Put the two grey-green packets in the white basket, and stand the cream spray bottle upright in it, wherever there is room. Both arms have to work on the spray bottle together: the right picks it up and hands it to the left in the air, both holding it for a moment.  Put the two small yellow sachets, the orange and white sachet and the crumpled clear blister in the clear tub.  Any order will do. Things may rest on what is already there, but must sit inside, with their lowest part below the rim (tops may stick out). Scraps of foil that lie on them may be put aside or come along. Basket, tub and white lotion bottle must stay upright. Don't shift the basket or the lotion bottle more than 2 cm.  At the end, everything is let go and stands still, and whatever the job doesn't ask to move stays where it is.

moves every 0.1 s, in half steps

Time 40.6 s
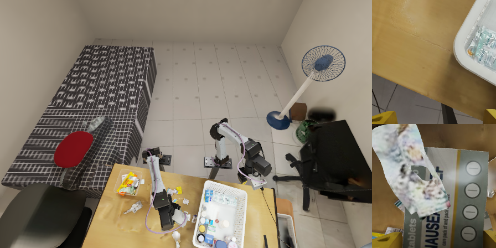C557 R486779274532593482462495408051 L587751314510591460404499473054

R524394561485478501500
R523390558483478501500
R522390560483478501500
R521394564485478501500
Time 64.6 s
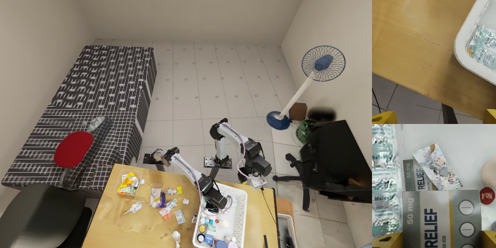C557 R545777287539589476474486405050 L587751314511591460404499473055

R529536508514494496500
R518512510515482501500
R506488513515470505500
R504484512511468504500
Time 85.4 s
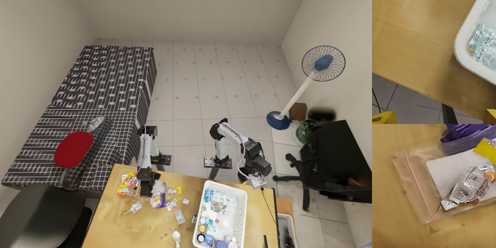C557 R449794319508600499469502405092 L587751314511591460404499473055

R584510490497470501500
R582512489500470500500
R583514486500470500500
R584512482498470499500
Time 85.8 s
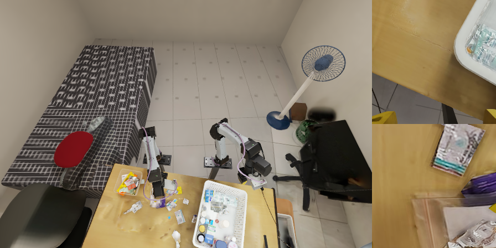C557 R461796320508600503487504401092 L587751314511591460404499473055

R588506477494470498500
R584502476492472497500
R565498477492480497500
R553498480494484498500
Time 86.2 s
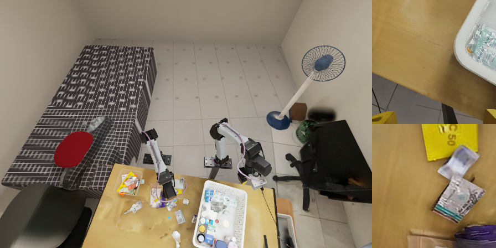C557 R474798318507600504506503400092 L587751314511591460404499473055

R549498481494486498500
R548500482496486499500
R543500485496486499500
R537498485496490499500
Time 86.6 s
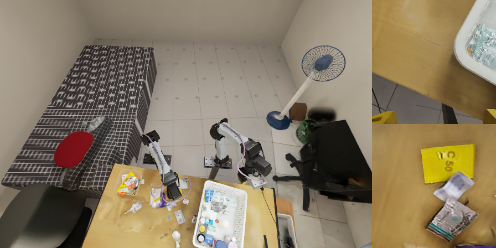C557 R479799317507600504513503401092 L587751314511591460404499473055

R528496486494492498500
R528496486494492498500
R527496488496492499500
R530498487496490499500
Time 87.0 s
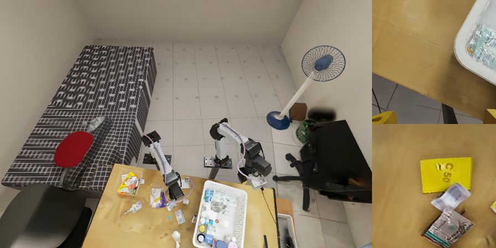C557 R482799317507600504516503401092 L587751314511591460404499473055

R530498487496490499500
R525498487496492499500
R521496488496494499500
R516494489496496499500
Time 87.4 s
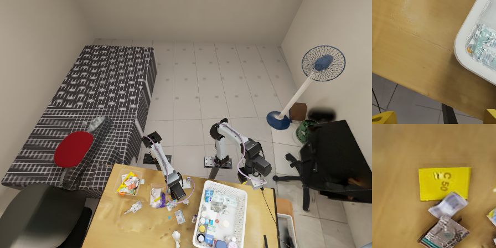C557 R484800317507600504519503402092 L587751314511591460404499473055

R514494490
R514496490
R514496490
R514496490
R514496490
R514494490
R514494490
R511496493
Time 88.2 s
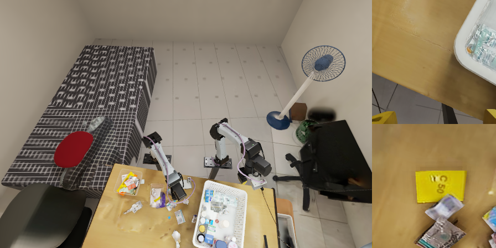C557 R485799316507600504519502402092 L587751314511591460404499473055

R508498494
R506498494
R506498494
R506498494
R506498494
R506498494
R506498496
R505498497
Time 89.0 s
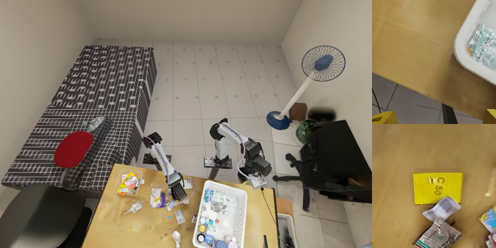C557 R485799316508600503520502402092 L587751314511591460404499473055

hold
hold
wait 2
R500518500500502500495
R504536501500504500495
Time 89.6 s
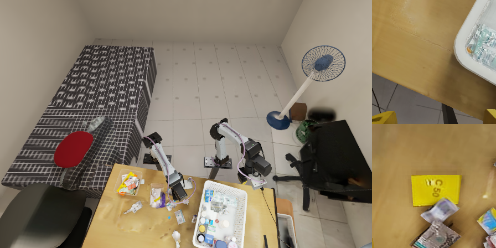C557 R486799315508600502520501402090 L587751314511591460404499473055

R504560506499506502494
R504578512501508503494
R501560509499508502494
R500546500497508501494
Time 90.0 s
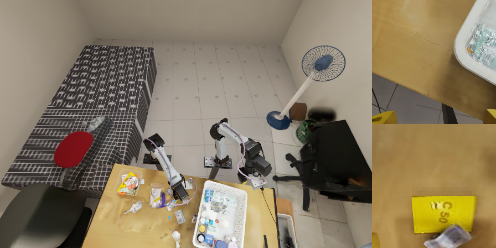C557 R487809317507600504519502402082 L587751314511591460404499473055

R499536496496506499494
R497538501497506501494
R494540506501504503494
R491538508501504503494
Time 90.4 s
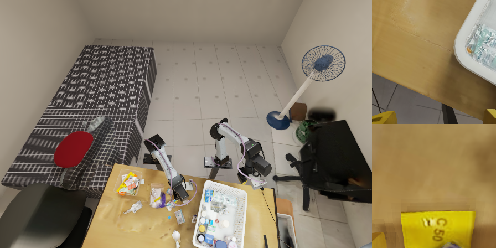C557 R488813316508600502518501402074 L587751314511591460404499473055

R489536509499504502494
R487532513499504502494
R488524511501504503494
R485526512501504503494
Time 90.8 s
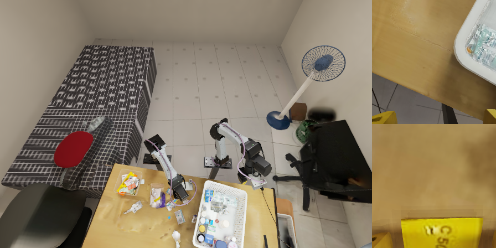C557 R488815317509600502518501402065 L587751314511591460404499473055

R486528510501502504494
R486528510501502504494
R487528508501502504494
R487528508501502504494
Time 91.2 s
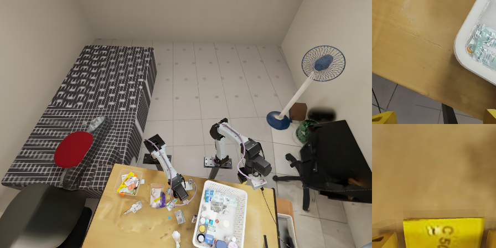C557 R488815317509600502518501402057 L587751314511591460404499473055

R487526508501502504494
R485526508501502504494
R485526508501504504494
R485524506500504506494
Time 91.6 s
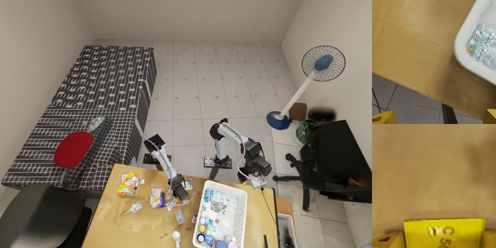C557 R488815317510599502518501402051 L587751314511591460404499473055

R485524506500504506494
R485524506500502506494
R485524506500502506494
R485524506500502506494
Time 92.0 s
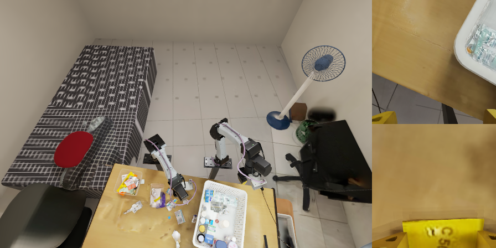C557 R488815317510599502518501402042 L587751314511591460404499473055

R489516503500502506494
R492508499500502506494
R492510499500502506495
R492510497500502506495
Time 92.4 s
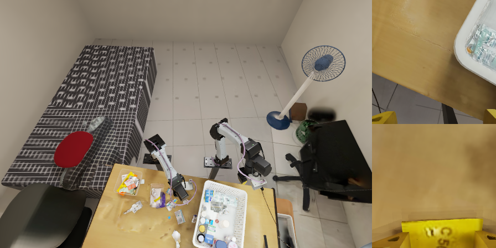C557 R488815317509600502518501402040 L587751314511591460404499473055

R492510497501502504507
R492510497
R492510497
R492508497
R492510497
R492508497
R492510499
R492510499
R492508499
R492510499
R492510499
R500498500
R508488503
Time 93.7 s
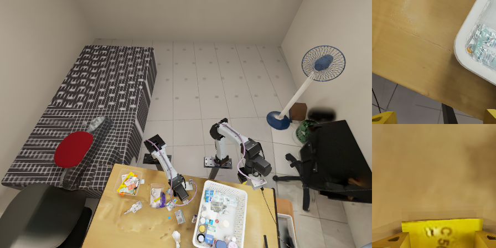C557 R488815317509600502518501402040 L587751314511591460404499473055

R509462503
R504440508501504504500
R472434514501516504500
R444432521503524505500
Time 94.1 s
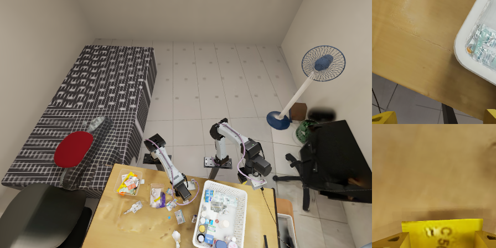C557 R491807316510600501517499401040 L587751314511591460404499473055

R416444529503532505500
R401462530504538506500
R394478534506542506500
R394488540508542507500
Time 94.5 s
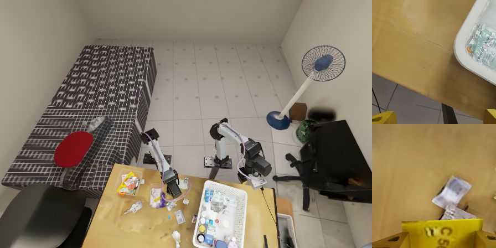C557 R478800318510599499499499400040 L587751314511591460404499473055

R397488537506540506500
R399486538504540506500
R401486536504540506500
R403486537505538504500
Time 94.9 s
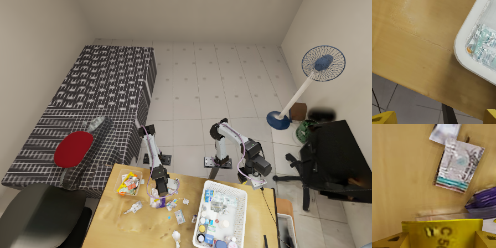C557 R463797321510599497478499403040 L587751314511591460404499473055

R404488540505538504500
R406490542507536504500
R409492543508534503500
R409492543508532503500
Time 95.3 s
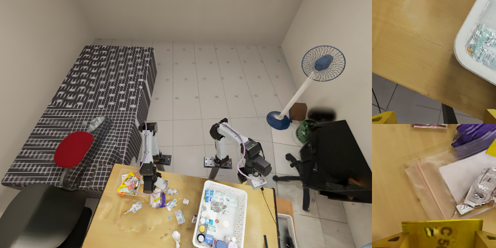C557 R448794323508600494456499410040 L587751314511591460404499473055

R411496544508532503500
R413496545506530500500
R418498544506530500500
R419500540506530500500
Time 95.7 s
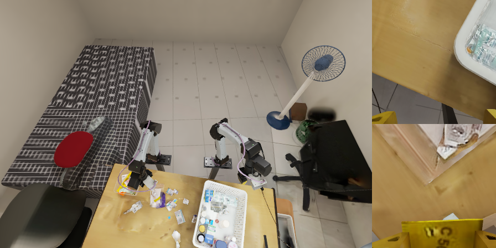C557 R433793327507600494438500421040 L587751314511591460404499473055

R422500537504528499500
R421500535503528499500
R420500530503528499500
R420500526503528499500
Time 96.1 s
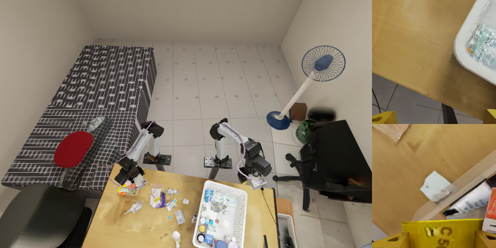C557 R419794332506600494424501435040 L587751314511591460404499473055

R425502521502526501500
R433506518500524500500
R446506516499518502500
R456512511499514502500
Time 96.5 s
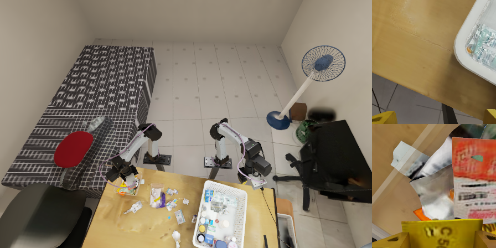C557 R409795335506600495416502445040 L587751314511591460404499473055

R468516508499508502500
R473520506499506502500
R478518508
R485514508499504502500
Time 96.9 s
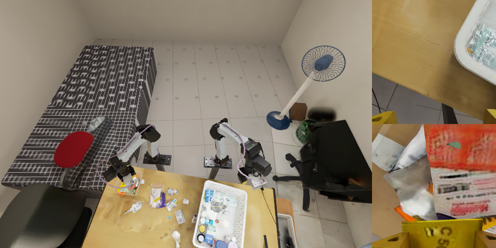C557 R404797335505600493414501449040 L587751314511591460404499473055

R492516510
R496522511
R498526512
R499528515
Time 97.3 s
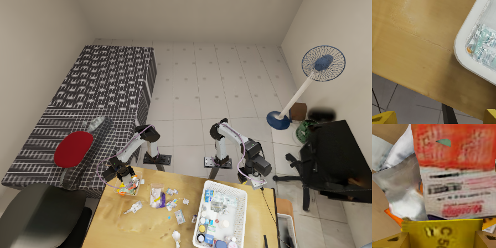C557 R403798335504600493414500449040 L587751314511591460404499473055

R500522513
R502518513
R503512511
R504512514
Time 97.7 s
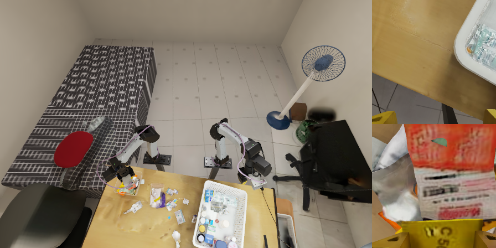C557 R402800334504600492414499449040 L587751314511591460404499473055

R506512515
R506510515
R508510515503504497500
R508510515503504497500
R508512515503504497500
R508510515503504497500
R508510515503504497500
R506510515503504497500
R506510515
R506510513503504497500
R508508513503504497534
R508508513503504497534
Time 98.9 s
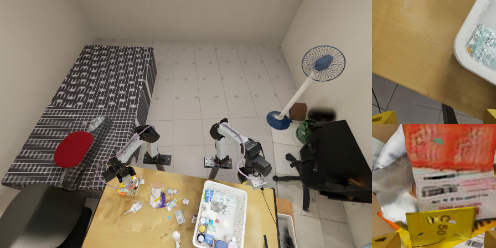C557 R402800334504600492414499449064 L587751314511591460404499473055

R508488513503504497519
R508468513
R527450503
R543440491
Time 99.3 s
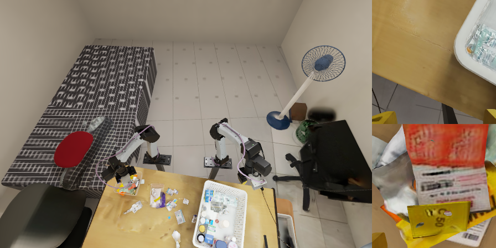C557 R402797334504600492414499449073 L587751314511591460404499473055

R568456481502506501500
R584474477504510501500
R586490476504514501500
R581500479506518502500
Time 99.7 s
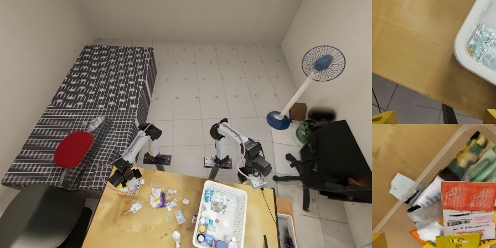C557 R415791326502600491416497446073 L587751314511591460404499473055

R578510480506520500500
R575516479506522502500
R570520475504522501500
R560522474502522501500
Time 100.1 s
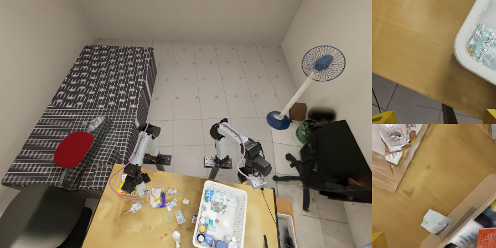C557 R429792320502600492415498447073 L587751314511591460404499473055

R538520481502520501500
R530524485504520499500
R525522487503516499500
R525522487502514501500
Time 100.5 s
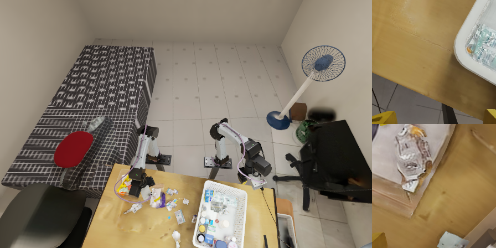C557 R434794316503600493413499451073 L587751314511591460404499473055

R521518488500512500500
R518518491502510501500
R509514499502508501500
R506514500502508501500
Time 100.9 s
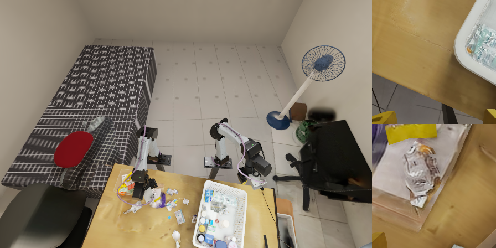C557 R438796314503600493412500453073 L587751314511591460404499473055

R507512498500506500500
R511514497502506501500
R511516497
R511514497
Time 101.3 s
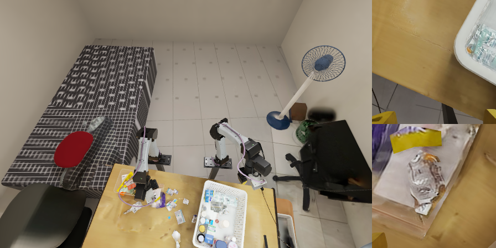C557 R440797313504600494411500454073 L587751314511591460404499473055

R504510499
R499506502
R497506503
R497506503
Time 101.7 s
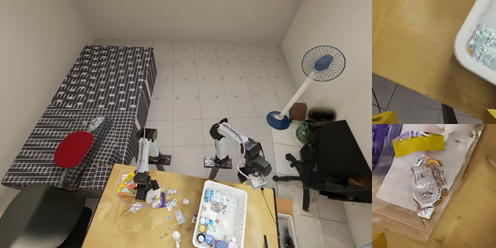C557 R441797312504600494411501454073 L587751314511591460404499473055

R497506503
R496506505
R496506505
R496506505
R496506505
R497506508
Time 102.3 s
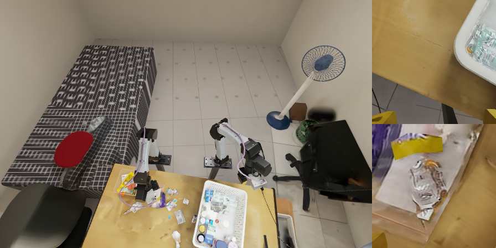C557 R441797312504600493411500455073 L587751314511591460404499473055

R497506508
R497506508
R496504505
R496504505
R498504506
R498502506
R503520505500496500495
R508538503500490500495
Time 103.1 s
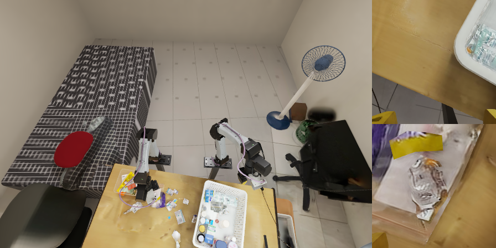C557 R441799313504600494411500455070 L587751314511591460404499473055

R515558501500482500494
R518568496498476499494
R514550490496480499494
R508538488494486498494
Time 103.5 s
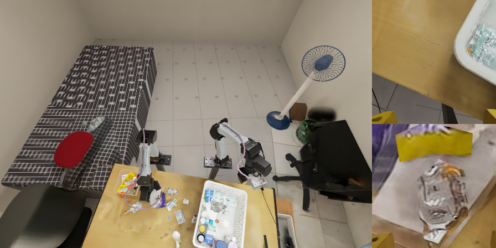C557 R443809314504600497415502448062 L587751314511591460404499473055

R506530483492490497494
R506532489496492499494
R506534496499492497494
R506530502498494499494
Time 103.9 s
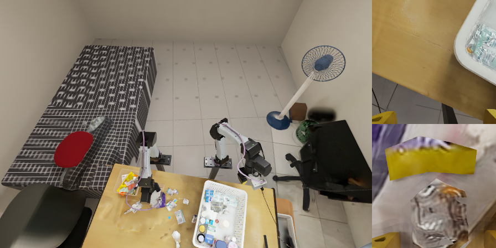C557 R443813313504600496416501446055 L587751314511591460404499473055

R504528506496496499494
R504524508497496497494
R503524509498496499494
R501526509500496500494
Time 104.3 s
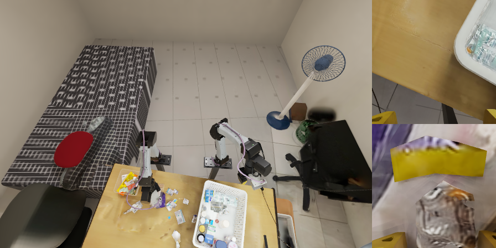C557 R444814313505600494416501446046 L587751314511591460404499473055

R499526508502496501494
R499526508502496501494
R497526508501496503494
R497526508501496503494
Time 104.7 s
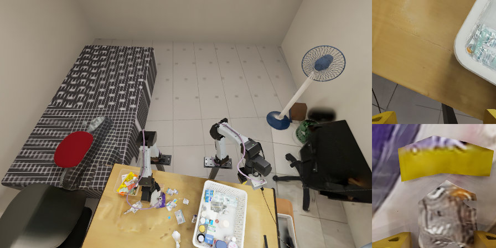C557 R445814314507600494416502445039 L587751314511591460404499473055

R494524504501496503494
R494524504501498503494
R492524504501498504494
R492524504501498504494
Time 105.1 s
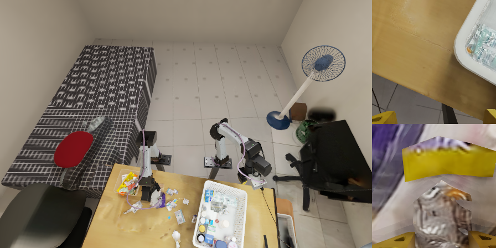C557 R445814314507600494416503445032 L587751314511591460404499473055

R492522504501498504494
R492522504501498504494
R492514497501498504494
R492508491503498505495
